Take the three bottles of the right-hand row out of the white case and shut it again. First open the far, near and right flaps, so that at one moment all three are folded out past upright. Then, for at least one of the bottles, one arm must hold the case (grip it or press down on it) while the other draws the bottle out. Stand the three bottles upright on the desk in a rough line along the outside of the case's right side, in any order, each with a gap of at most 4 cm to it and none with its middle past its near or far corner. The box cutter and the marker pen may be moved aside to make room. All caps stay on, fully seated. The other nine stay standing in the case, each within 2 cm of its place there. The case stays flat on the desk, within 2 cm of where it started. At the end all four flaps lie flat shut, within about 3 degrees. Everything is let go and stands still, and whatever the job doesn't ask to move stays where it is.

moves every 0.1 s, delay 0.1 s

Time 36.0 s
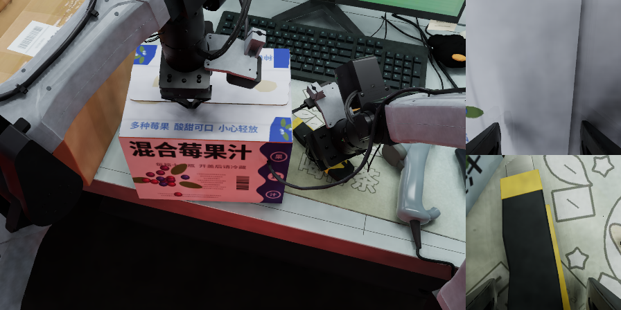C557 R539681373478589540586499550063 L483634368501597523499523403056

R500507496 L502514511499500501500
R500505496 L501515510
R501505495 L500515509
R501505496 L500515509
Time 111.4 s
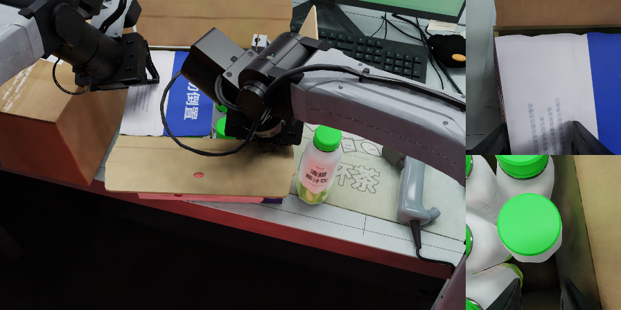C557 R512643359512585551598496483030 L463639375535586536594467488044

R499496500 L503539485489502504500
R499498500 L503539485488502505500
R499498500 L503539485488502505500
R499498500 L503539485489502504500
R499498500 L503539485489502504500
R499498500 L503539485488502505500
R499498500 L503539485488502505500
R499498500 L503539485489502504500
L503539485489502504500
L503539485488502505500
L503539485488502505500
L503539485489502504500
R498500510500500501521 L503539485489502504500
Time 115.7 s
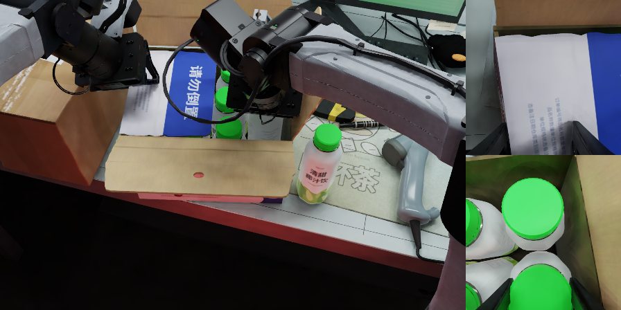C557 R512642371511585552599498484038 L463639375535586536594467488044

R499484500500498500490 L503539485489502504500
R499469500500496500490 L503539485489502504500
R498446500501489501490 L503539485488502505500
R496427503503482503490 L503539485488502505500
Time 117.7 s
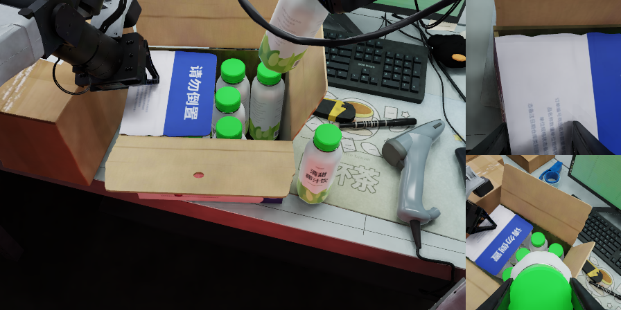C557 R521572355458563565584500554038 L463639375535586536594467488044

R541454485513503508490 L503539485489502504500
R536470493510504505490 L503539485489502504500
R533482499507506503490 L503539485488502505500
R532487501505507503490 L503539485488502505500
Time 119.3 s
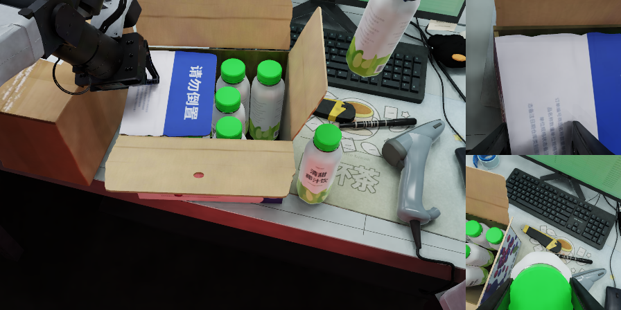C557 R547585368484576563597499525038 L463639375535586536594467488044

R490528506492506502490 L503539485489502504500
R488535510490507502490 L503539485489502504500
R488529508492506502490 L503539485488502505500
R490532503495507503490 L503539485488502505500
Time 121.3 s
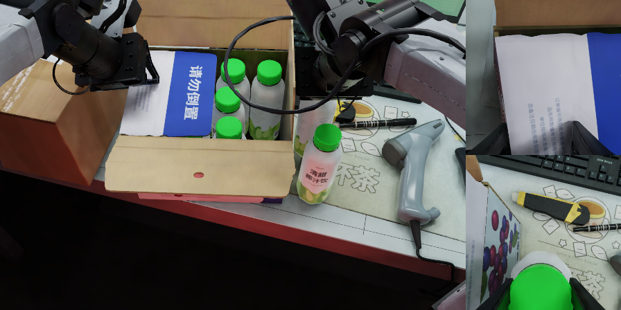C557 R532636371503585553600498499038 L463639375535586536594467488044

R501517492 L503539485488502505500
R499507494 L503539485488502505500
R498506494503501502490 L503539485489502504500
R498507494502501502490 L503539485489502504500
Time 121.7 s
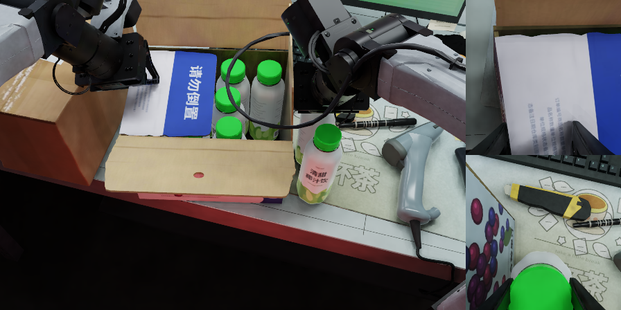C557 R532642371504585553600497498038 L463639375535586536594467488044

R499507493 L503539485488502505500
R499503494 L503539485488502505500
R499506493 L503539485489502504500
R499509492 L503539485489502504500
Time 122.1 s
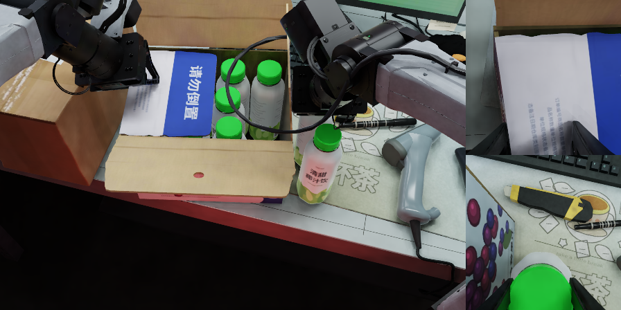C557 R532643371504584554600497497038 L463639375535586536594467488044

R500512491 L503540485488502505500
R500514490 L503540485488502505500
R500514490 L503539485488502504500
R499514490 L503539485489502504500
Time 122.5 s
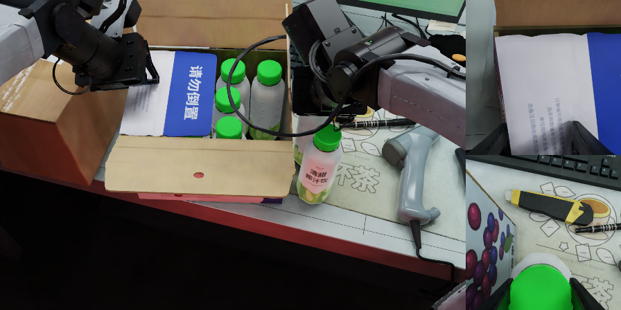C557 R532643372503583556600498497038 L463639375535586536594467488044

R499514489 L503539485489502504500
R499514489 L503539485488502505500
R499514489 L503539485488502505500
R499514489 L503539485489502504500
R499514489 L503539485489502504500
R499514489 L503539485488502505500
R499514489 L503539485488502505500
R499514490496500500490 L503539485488502504500
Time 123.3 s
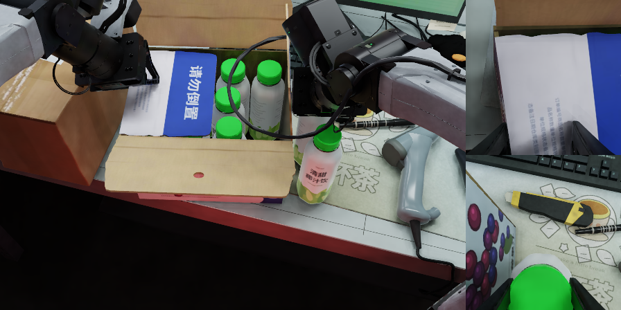C557 R532643372503582557600498497038 L463639375535586536594467488044

R499514490496500500490 L503539485489502504500
R499514490496499500490 L503539485488502504500
R499514490496499500515 L503539485488502505500
R499514490496499500515 L503539485489502505500
R499514490496499500513 L503539485489502504500
R497508492497499501500 L503539485488502504500
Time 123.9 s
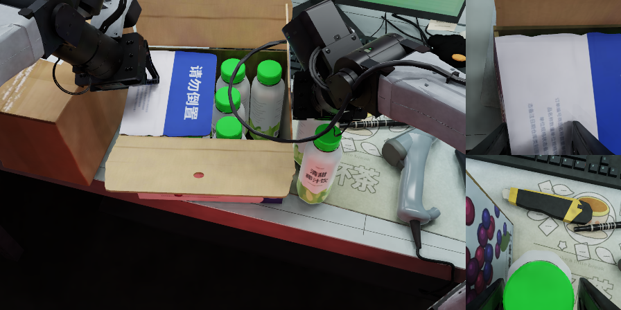C557 R533645371504583556600497497052 L463639375535586536594467488044

R497506493 L503539485488502505500
R496506494 L503539485488502505500
R497490494 L503539485489502504500
R498473493 L503539485489502504500
R497449497499498503500 L503539485488502505500
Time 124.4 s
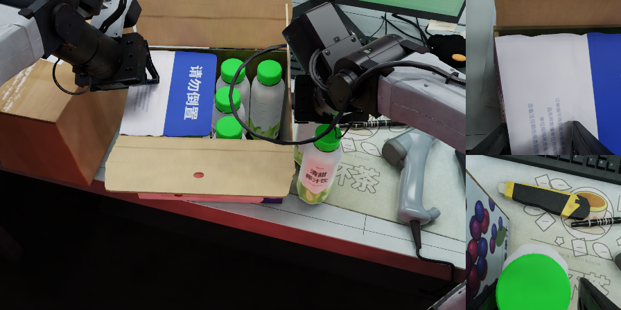C557 R534645369506584553600495497052 L463639375535586536594467488044

R494431503501496505500 L503539485488502505500
R494425504501494505500 L503539485488502504500
R495427504499493504500 L503539485489502504500
R491431505501491503477 L503539485489502504500
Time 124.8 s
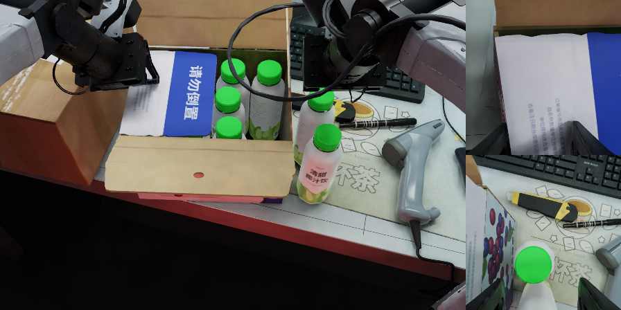C557 R535621369504586552600495500052 L463639375535586536594467488044

R486433506503489504477 L503539485488502505500
R474449506504490504488 L503539485488502505500
R464464505504492504500 L503539485488502504500
R459478503503493502500 L503539485489502504500
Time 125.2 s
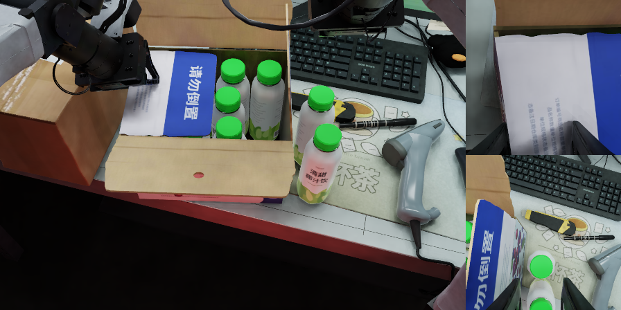C557 R529602372498583555600498507030 L463639375535586536594467488044

R455489502503496503500 L503539485488502504500
R456493502505500506500 L503539485488502505500
R457497500505503507500 L503539485488502505500
R470496500504504506500 L503539485489502504500
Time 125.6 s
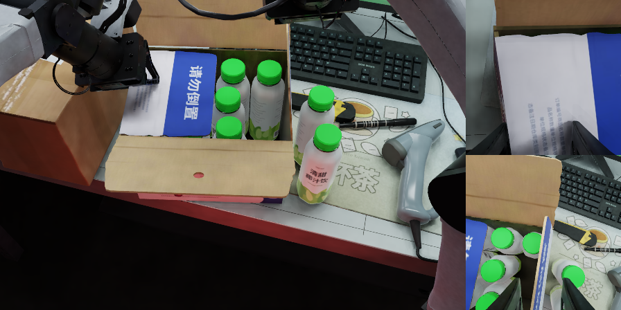C557 R514600373493581558599500512030 L463639375535586536594467488044

R470501501503505506500 L503539485489502504500
R467505502502506506500 L503539485488502505500
R460509501502506506500 L503539485488502505500
R470508500501505505500 L503539485488502504500
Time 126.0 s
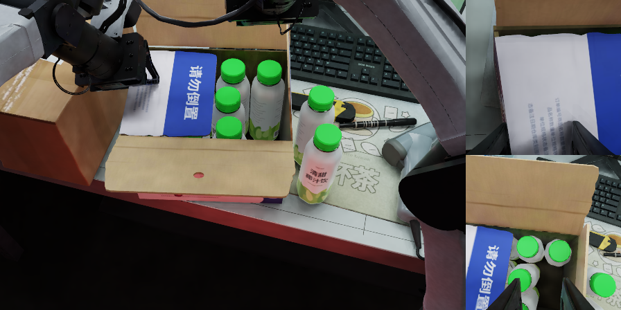C557 R503602374492579560600503509030 L463639375535586536594467488044

R480517500499507503500 L503539485489502504500
R485523501498510503500 L503539485488502505500
R484534500496511501500 L503539485488502505500
R487532498495508499500 L503539485489502504500
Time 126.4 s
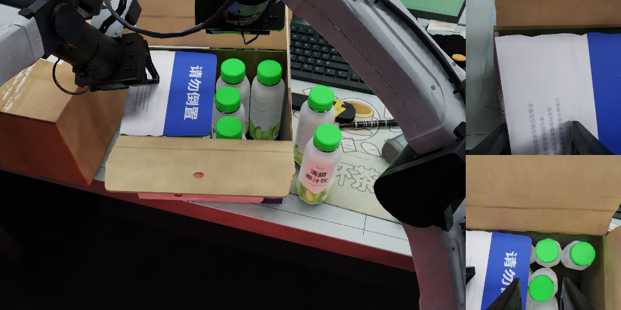C557 R498607375493579561600506503030 L463639375535586536594467488044

R493538498494510497500 L503539485489502504500
R499539498494512496500 L503539485488502505500
R500543497494513495500 L503539485488502505500
R512541497495511495500 L503539485488502504500
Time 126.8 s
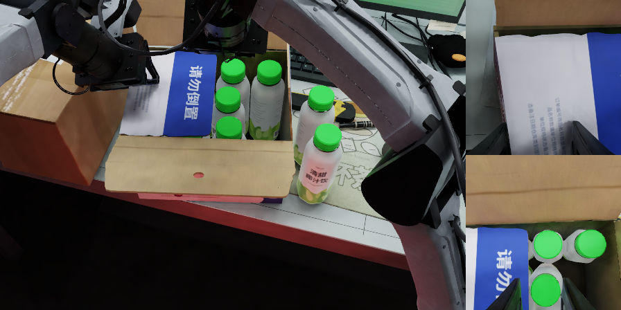C557 R496618375502583556600502493030 L463639375535586536594467488044

R524535496496508497500 L503539485489502504500
R533522494498506498500 L503539485488502504500
R537504494501505502500 L503539485488502505500
R534497496503503504500 L503539485488502505500
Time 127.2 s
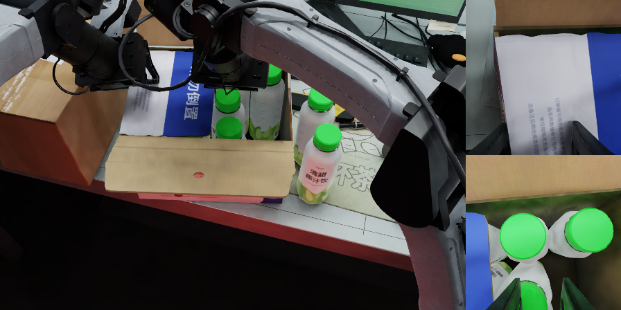C557 R502634375512585551599494486030 L463639375535586536594467488044

R529501495502501503500 L503539485489502504500
R524505494 L503539485489502504500
R515507494 L503539485488502505500
R509506494 L503539485488502505500
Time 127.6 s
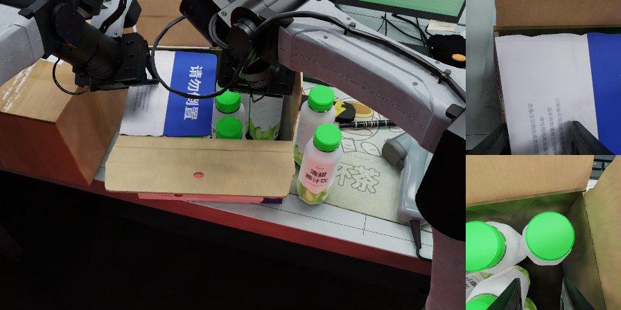C557 R510637375512584553598497482030 L463639375535586536594467488044

R505504494 L503539485489502504500
R505502494 L503539485489502504500
R505500495 L503539485488502505500
R505500495 L503539485488502505500
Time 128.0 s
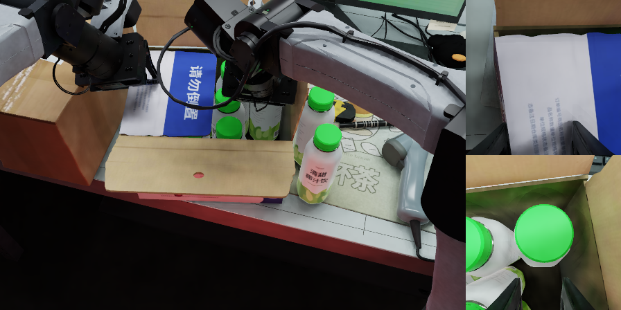C557 R511641375513584552598496483030 L463639375535586536594467488044

R505500495 L503539485489502504500
R504498495 L503539485489502504500
R504495495 L503539485488502505500
R504493495 L503539485488502505500
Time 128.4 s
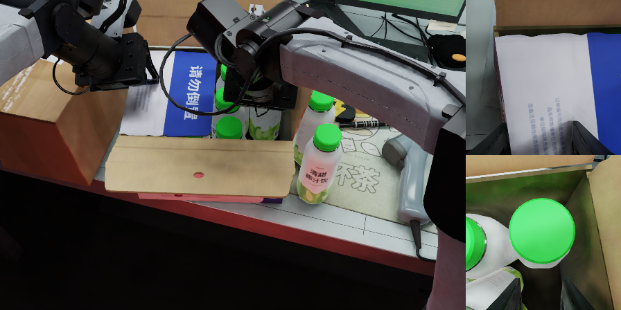C557 R511644375513584552598496483030 L463639375535586536594467488044

R503493495 L503539485489502504500
R503492495 L503539485489502504500
R503492496 L503539485488502505500
R503492496 L503539485488502505500
R503492496 L503539485489502504500
R503492496 L503539485489502504500
R503492496 L503539485488502505500
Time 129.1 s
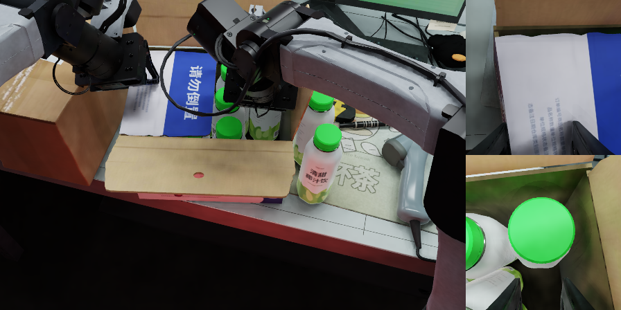C557 R511643374512584552598496483030 L463639375535586536594467488044

R503493496 L503539485488502505500
R502496497 L503539485488502504500
L503539485489502504500
R500502499 L503539485488502504500
